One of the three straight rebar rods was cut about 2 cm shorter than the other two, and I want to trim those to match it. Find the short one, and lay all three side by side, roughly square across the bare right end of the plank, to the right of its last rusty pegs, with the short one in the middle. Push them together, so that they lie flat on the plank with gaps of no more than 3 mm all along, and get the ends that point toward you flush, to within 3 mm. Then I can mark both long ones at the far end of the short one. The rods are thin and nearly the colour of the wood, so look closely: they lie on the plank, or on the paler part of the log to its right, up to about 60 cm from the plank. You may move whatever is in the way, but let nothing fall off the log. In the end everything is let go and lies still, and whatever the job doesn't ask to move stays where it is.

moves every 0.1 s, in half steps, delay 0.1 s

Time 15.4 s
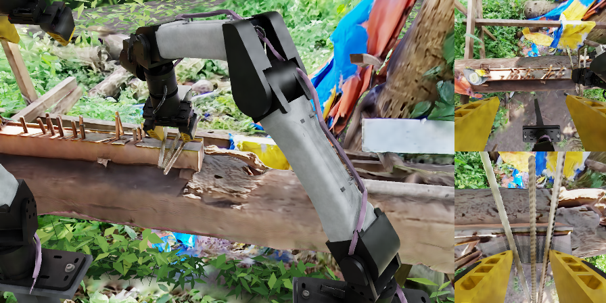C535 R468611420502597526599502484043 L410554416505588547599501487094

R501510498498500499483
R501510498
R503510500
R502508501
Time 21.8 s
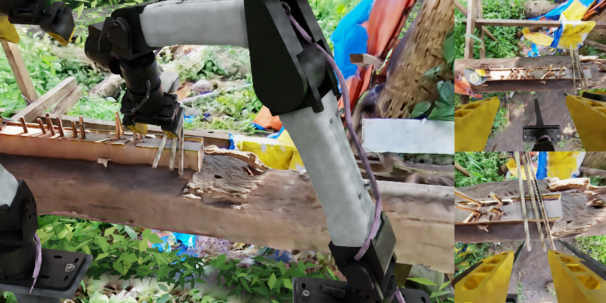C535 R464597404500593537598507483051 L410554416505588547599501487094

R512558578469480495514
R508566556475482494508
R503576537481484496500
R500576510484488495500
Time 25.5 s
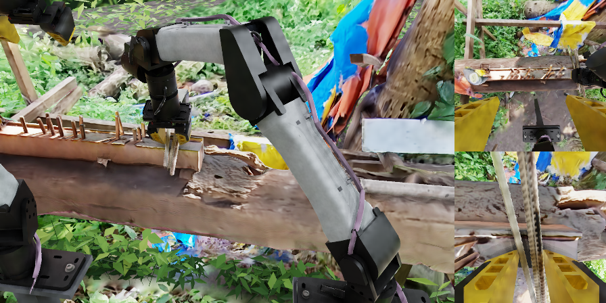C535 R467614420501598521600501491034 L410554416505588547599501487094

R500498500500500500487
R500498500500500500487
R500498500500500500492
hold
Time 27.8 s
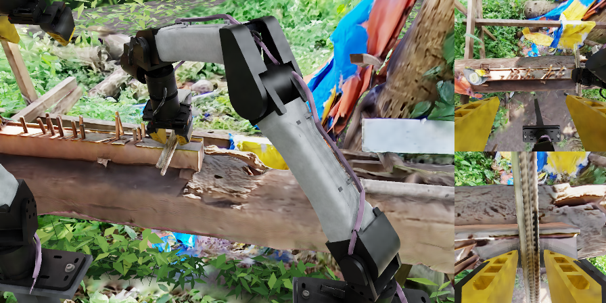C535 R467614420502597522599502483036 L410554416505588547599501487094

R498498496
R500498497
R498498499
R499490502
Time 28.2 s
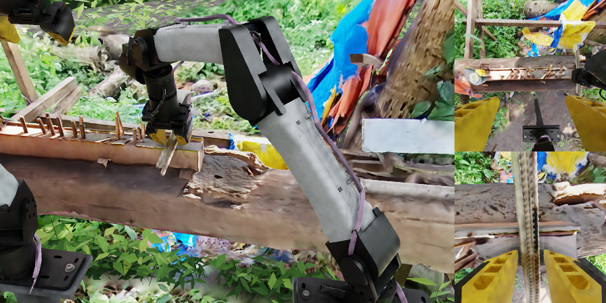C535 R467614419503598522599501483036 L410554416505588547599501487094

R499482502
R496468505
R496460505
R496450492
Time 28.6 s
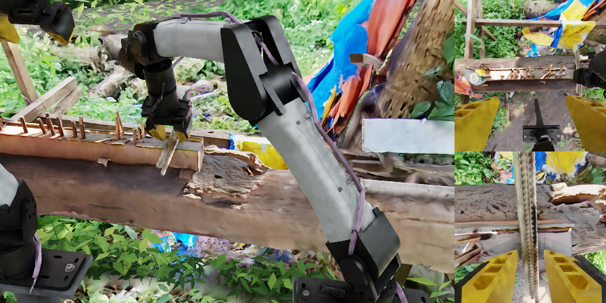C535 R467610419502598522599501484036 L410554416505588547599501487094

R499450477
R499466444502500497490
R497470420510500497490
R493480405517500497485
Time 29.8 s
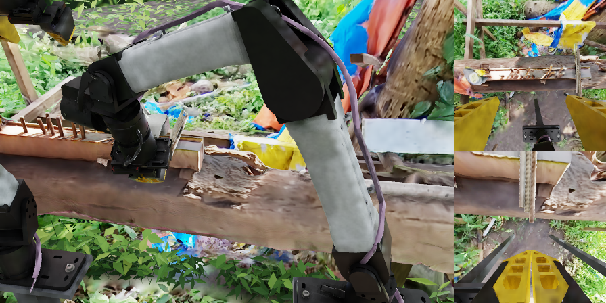C535 R464610379507593535600496492000 L410554416505588547599501487094

R491538538514510511500
R493534537512506507500
R496534532509506504500
R499528529509504502500
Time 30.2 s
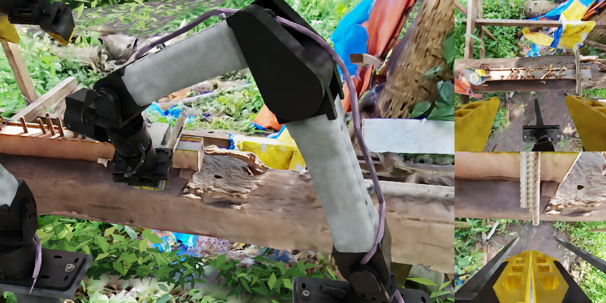C535 R463614381504592538599500490000 L410554416505588547599501487094

R502526524507504500500
R505524521507504498500
R506520519507504498500
R506520519505504496500
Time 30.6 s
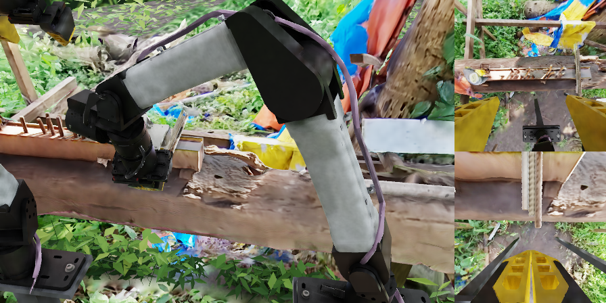C535 R462615382502592539599502489000 L410554416505588547599501487094

R506520519505504496500
R506518515505502496500
R504510511
R501502506
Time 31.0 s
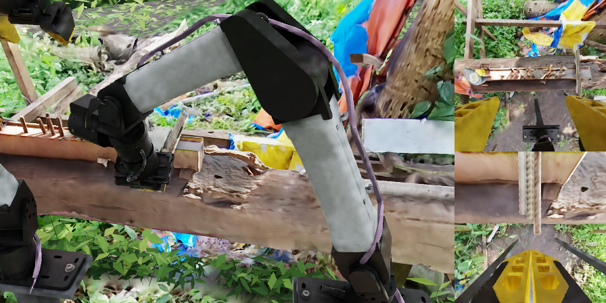C535 R463617383504591541599501488000 L410554416505588547599501487094

R498498503
hold
hold
hold
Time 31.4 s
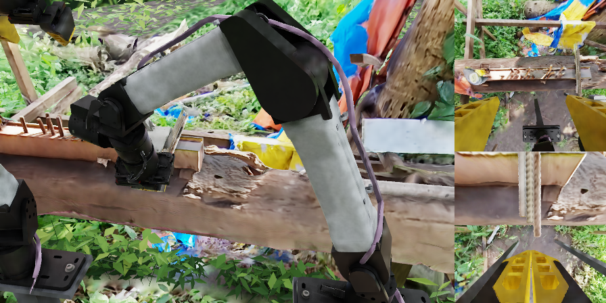C535 R463618384504591542599501488000 L410554416505588547599501487094

R501500506
R502498514
R503498520
R499498522
R495496521
R492492521
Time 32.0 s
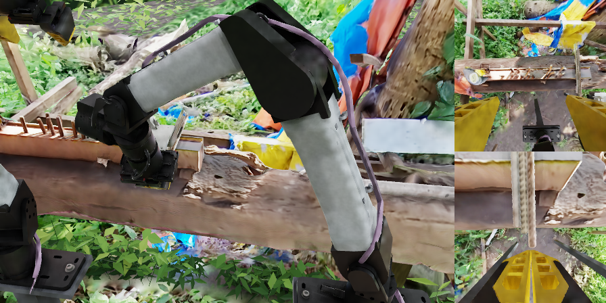C535 R465618387506591541599500487000 L410554416505588547599501487094

R491490523
R491490523
R491492523
R489492524
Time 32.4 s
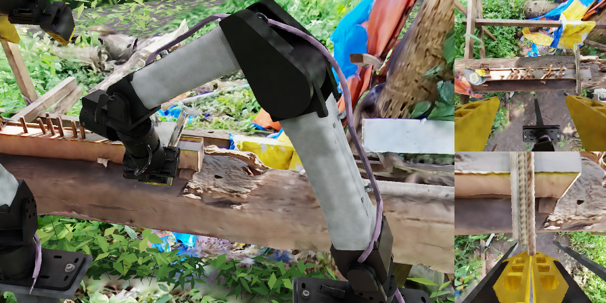C535 R465618390506591542599499487000 L410554416505588547599501487094

R490492527
R490490527
R489492522
R489492519
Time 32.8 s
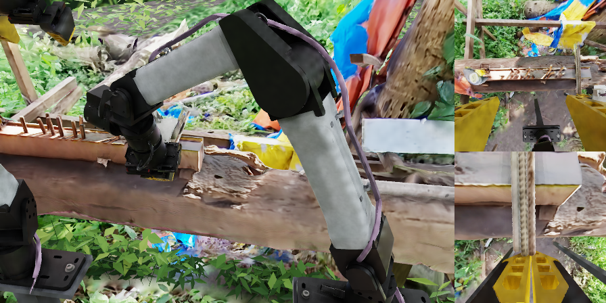C535 R466618393506591542599499487000 L410554416505588547599501487094

R489494514
R490494510
R491494508
R491494508
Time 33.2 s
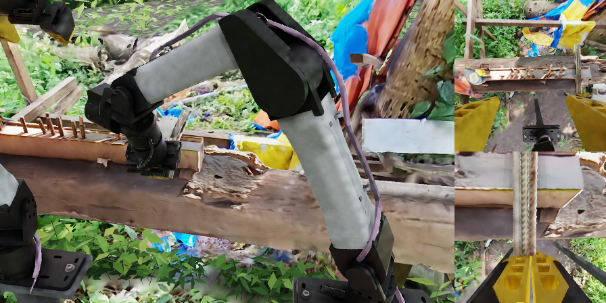C535 R465618394506591541599499488000 L410554416505588547599501487094

R491494508
R491494506
R492494504
R496496502
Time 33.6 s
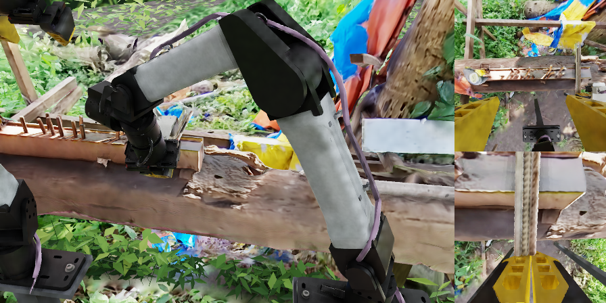C535 R464617395505591541599500488000 L410554416505588547599501487094

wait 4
R500498493
R500500487
R498496479
R497494470
R499470472497502500514
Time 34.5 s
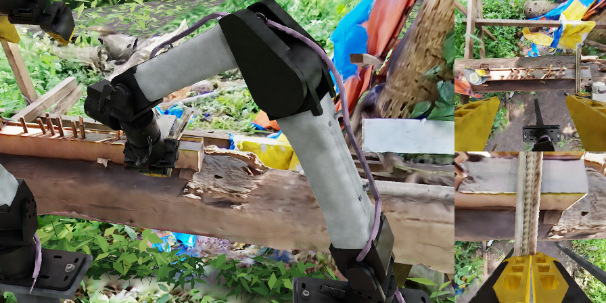C535 R464617395504591541599501488000 L410554416505588547599501487094

R501448471496502499509
R504416485492504501518
R504392495489504502511
R514414525482504501516
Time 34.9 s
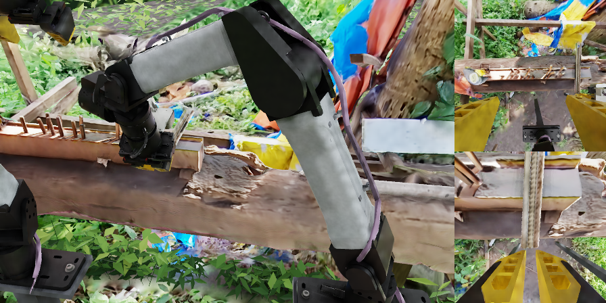C535 R462611395503591541599503487017 L410554416505588547599501487094

R528450550476504499509
R539496569470504493513
R536530569464500488509
R526544559463496490513
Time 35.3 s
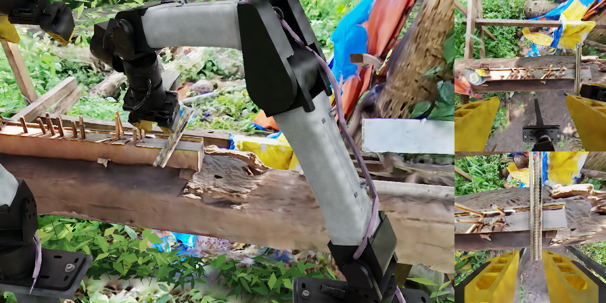C535 R464600412501593536598507479037 L410554416505588547599501487094

R519542551465494494508
R515548526472492494500
R511558506476490495500
R507558480480490493500
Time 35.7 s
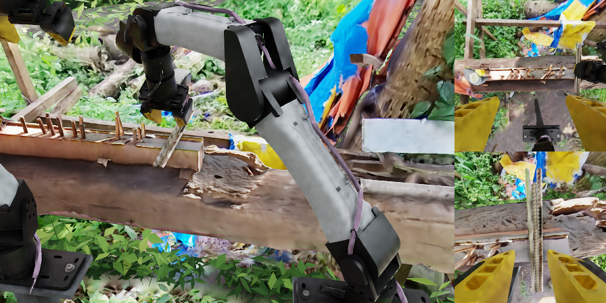C535 R467605425501596529597505478045 L410554416505588547599501487094

R498552476484492495500
R495546476487494498500
R493542480488494499500
R491534478490494497500
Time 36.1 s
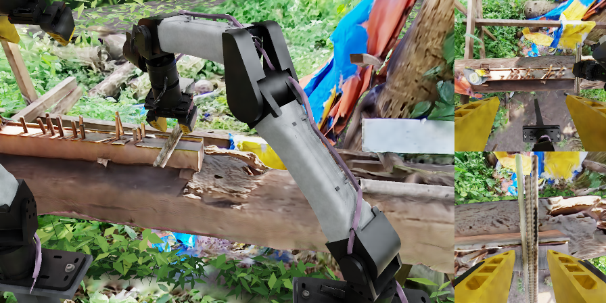C535 R468610425503597525598502479045 L410554416505588547599501487094

R489524477491494498500
R491520478491496498500
R492518477491496498500
R493518475491496498500
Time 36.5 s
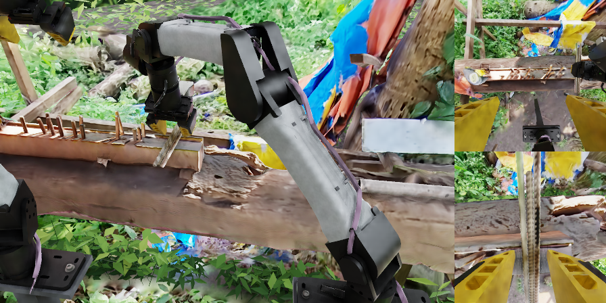C535 R468611425503597525598502480045 L410554416505588547599501487094

R493518475491496498500
R497516480491496498500
R496508485494498498500
R496504489
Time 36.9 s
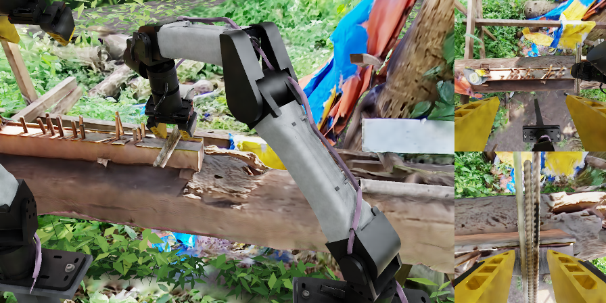C535 R468613424503597523598502480045 L410554416505588547599501487094

R498504493
hold
R500494500
R502494501
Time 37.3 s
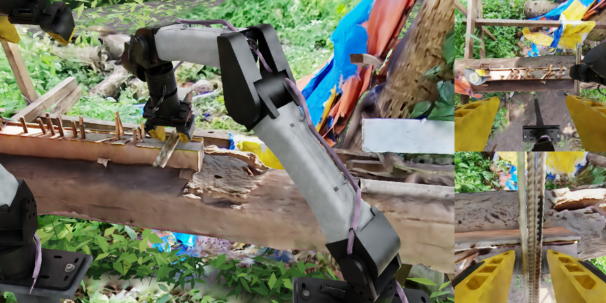C535 R467614423503598521598501481045 L410554416505588547599501487094

R502496501
hold
hold
R502498501502496501489
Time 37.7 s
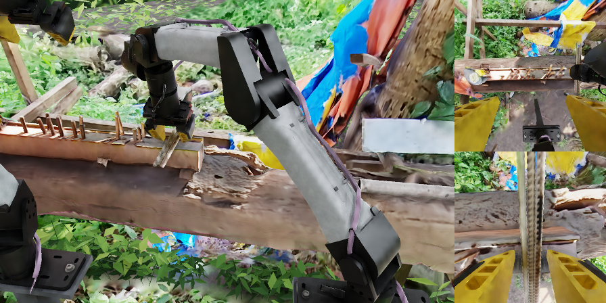C535 R467614423503598521598501481045 L410554416505588547599501487094

R502498501502492501489
R502498501502492501480
R502496501502492501486
R503494500500494500492
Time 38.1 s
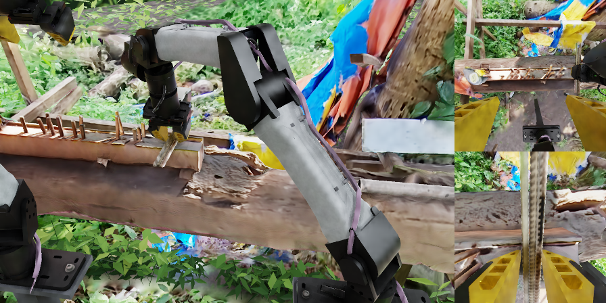C535 R467614423503598522599501483026 L410554416505588547599501487094

R502496497
R502496497
R501494498
R503496500499498502514
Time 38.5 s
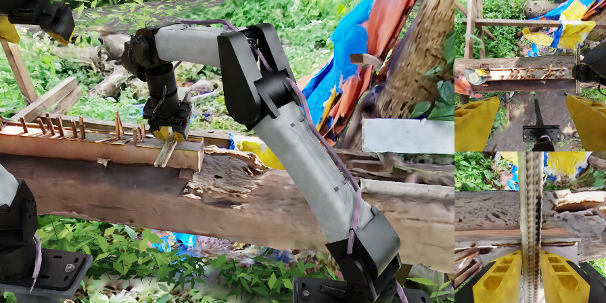C535 R467614423503598522599501484024 L410554416505588547599501487094

R502496497499500502514
R500496497499500502509
R500496497
R498496499
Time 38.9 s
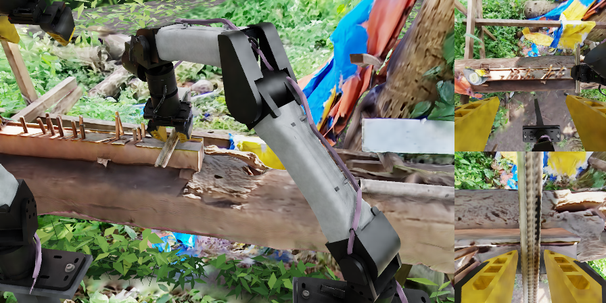C535 R467614423503598522599500486036 L410554416505588547599501487094

R498496499
R498496499
R498494499
R500488500
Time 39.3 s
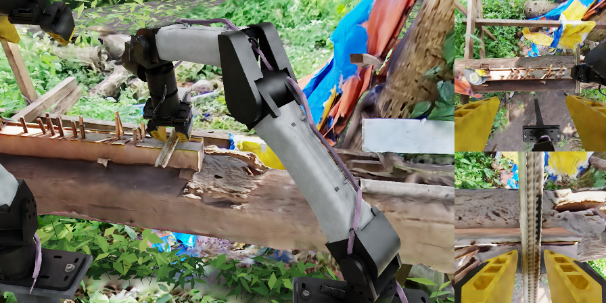C535 R467614422502598521599501486036 L410554416505588547599501487094

R499480502
R500464503
R500450503
R499440494511502498511
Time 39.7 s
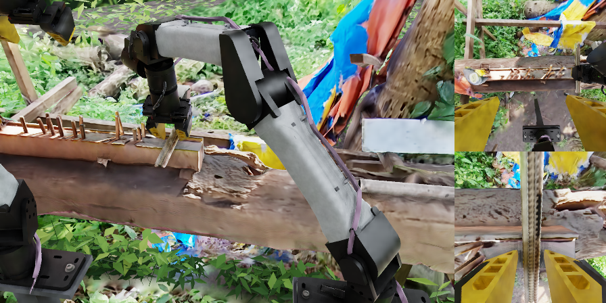C535 R466609423500598522599503486036 L410554416505588547599501487094

R503442480518502493511
R507430468527502490519
R501402466539502491514
R497394478544504495516
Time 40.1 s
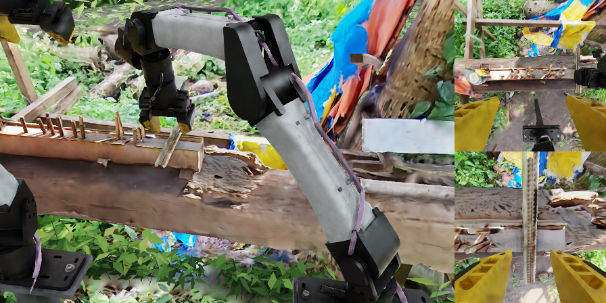C535 R467604417503597525599500488056 L410554416505588547599501487094

R496402492544508498510
R504440508532510497505
R508472516521510495500
R509488519515510496500
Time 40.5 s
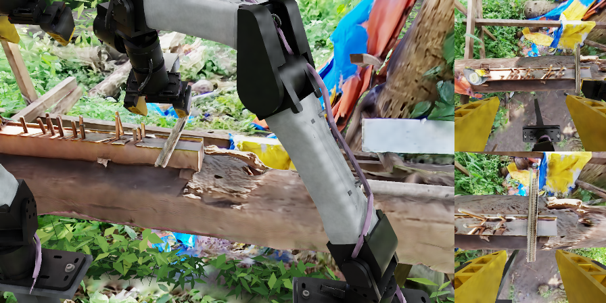C535 R465591412503592539599501490069 L410554416505588547599501487094

R507490518511508498500
R505490516511506498500
R505490516511506498500
R503492512508504499500
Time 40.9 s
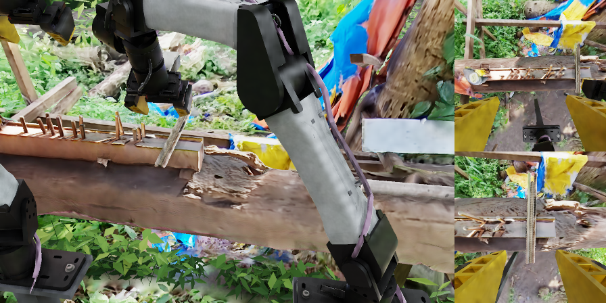C535 R466591413505591541599500488069 L410554416505588547599501487094

R501494508506504499500
R501496506
R499496502
hold
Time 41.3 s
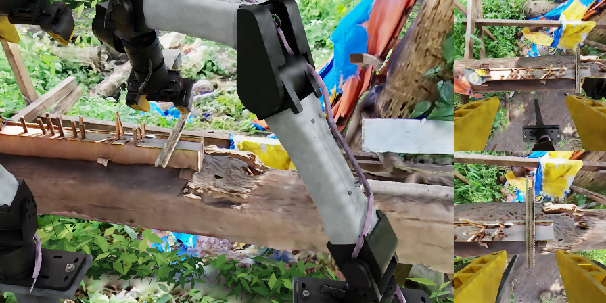C535 R466590414506590544599500486069 L410554416505588547599501487094

R497498500
hold
hold
hold
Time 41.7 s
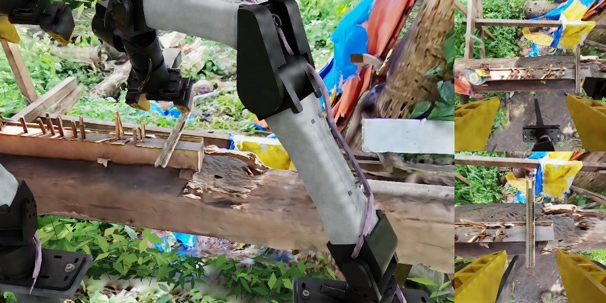C535 R466589415506589545599501486069 L410554416505588547599501487094

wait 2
R500504500
hold
R500504497
R500508497
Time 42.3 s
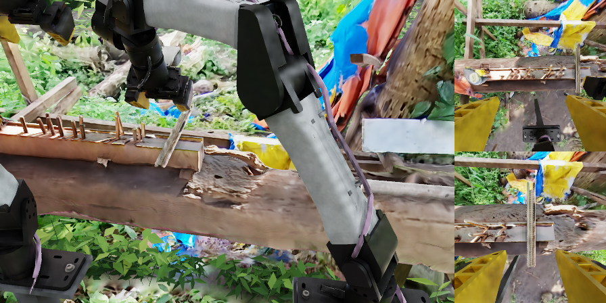C535 R466589415505589545599501486069 L410554416505588547599501487094

R501508498
R501508498
R501508498
R498508499
R500508500
R500508500
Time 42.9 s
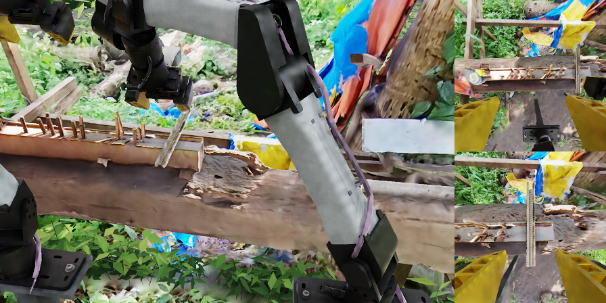C535 R466589415506589545599501486069 L410554416505588547599501487094

R500504500
R500502497
hold
hold
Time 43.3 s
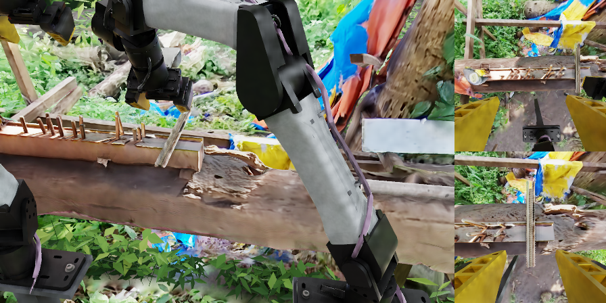C535 R466589415506589545599501486069 L410554416505588547599501487094

hold
hold
hold
hold
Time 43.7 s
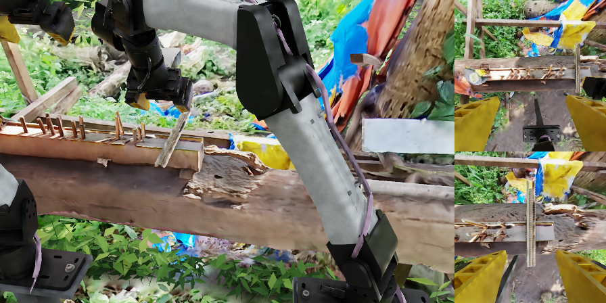C535 R466589415506589544599501486069 L410554416505588547599501487094

done
